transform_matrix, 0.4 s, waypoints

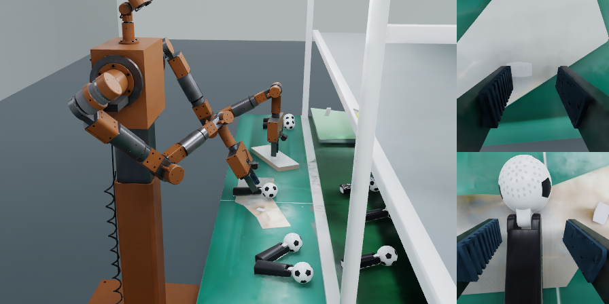R 424 107 56, 50 -2 -86, -5 -100 0, 60. L 490 473 61, 0 0 -100, -14 -99 0, 42. Camera 522 -1775 875, -10 93 -34, 99 11 0
right matrix: 0.863 -0.055 0.502 0.424 -0.049 -0.998 -0.024 0.107 0.503 -0.004 -0.865 0.056; gripper: 0.060
left matrix: 0.990 -0.144 0.001 0.490 -0.144 -0.990 0.003 0.473 0.000 -0.003 -1.000 0.061; gripper: 0.042

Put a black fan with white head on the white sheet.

right matrix: 0.851 0.156 0.502 0.450 0.135 -0.988 0.078 0.000 0.508 0.001 -0.861 0.079; gripper: 0.059
left matrix: 0.968 -0.249 0.000 0.481 -0.249 -0.968 -0.005 0.327 0.001 0.005 -1.000 0.073; gripper: 0.041
